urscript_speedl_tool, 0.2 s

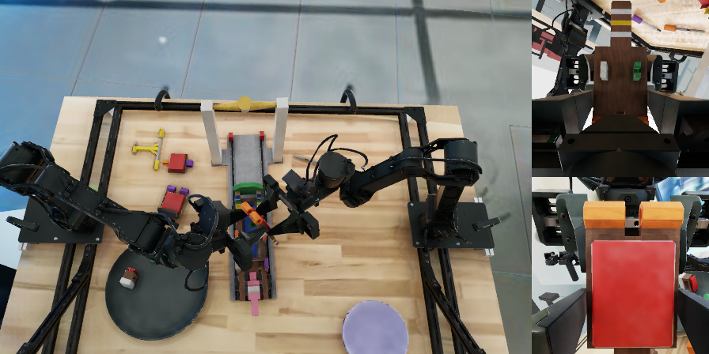R 13 835 257, -82 -6 -57, -54 39 74, 59. L -9 812 252, 84 30 45, -54 40 74, 59. Camera 1037, 2 92 40, 100 -2 0

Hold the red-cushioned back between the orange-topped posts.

speedl(in_tool([-0.005, 0.010, -0.002, -0.04, 0.00, 0.03]), a=5) # right
rq_move(197) # right
speedl(in_tool([-0.005, 0.004, -0.002, -0.02, -0.02, -0.02]), a=5) # left
rq_move(200) # left
